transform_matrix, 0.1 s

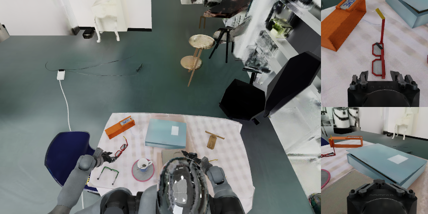R 413 -102 106, 69 60 -42, 65 -76 0, 0. L 396 403 42, 54 -31 -79, -50 -86 0, 56. Camera -114 61 1258, 63 0 -78, 2 -100 1
right matrix: 0.319 0.654 0.685 0.413 0.271 -0.756 0.596 -0.102 0.908 -0.004 -0.419 0.106; gripper: 0.000
left matrix: 0.678 -0.504 0.535 0.396 -0.396 -0.864 -0.311 0.403 0.619 -0.001 -0.785 0.042; gripper: 0.056

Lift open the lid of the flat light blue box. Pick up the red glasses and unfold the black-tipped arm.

right matrix: 0.271 0.718 0.641 0.435 0.280 -0.696 0.661 -0.054 0.921 0.000 -0.390 0.086
left matrix: 0.677 -0.503 0.537 0.396 -0.397 -0.864 -0.309 0.404 0.619 -0.004 -0.785 0.043
